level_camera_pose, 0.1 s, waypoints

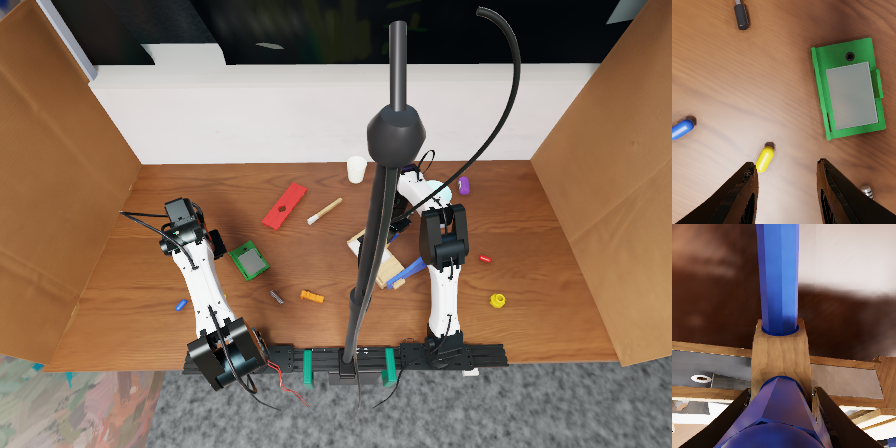R 165 911 541, -18 95 -27, 74 -5 -67, 26. L -338 781 416, -19 91 36, 88 0 48, 27. Camera 995, 1 84 55, 100 -1 0
R541728385482595473574495433026 L415695354481591536588500548027

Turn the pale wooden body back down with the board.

R541728385483595472573493432012 L416695354481591536588499548027
